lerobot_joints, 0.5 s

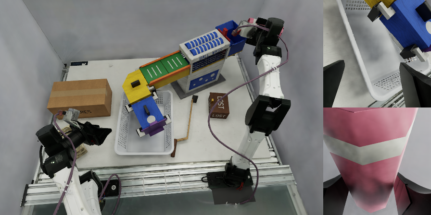R joints -17 116 118 -16 3 -83, 570 -529 357, 91 -35 -24, 19 -18 96, 61. L joints 28 34 36 -36 63 1, 203 242 213, 75 -61 -26, -45 -76 48, 83. Camera -141 10 932, 51 -3 -86, -7 -100 -1
{"right_j1.pos": -17.1, "right_j2.pos": 116.1, "right_j3.pos": 117.7, "right_j4.pos": -16.0, "right_j5.pos": 3.3, "right_j6.pos": -83.0, "right_grip.pos": 73, "left_j1.pos": 27.9, "left_j2.pos": 33.9, "left_j3.pos": 35.8, "left_j4.pos": -36.2, "left_j5.pos": 63.0, "left_j6.pos": 1.5, "left_grip.pos": 99}

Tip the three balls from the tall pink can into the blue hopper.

{"right_j1.pos": -16.0, "right_j2.pos": 117.3, "right_j3.pos": 120.9, "right_j4.pos": -18.8, "right_j5.pos": 6.2, "right_j6.pos": -88.2, "right_grip.pos": 25, "left_j1.pos": 27.9, "left_j2.pos": 33.9, "left_j3.pos": 35.8, "left_j4.pos": -36.2, "left_j5.pos": 63.0, "left_j6.pos": 1.5, "left_grip.pos": 100}
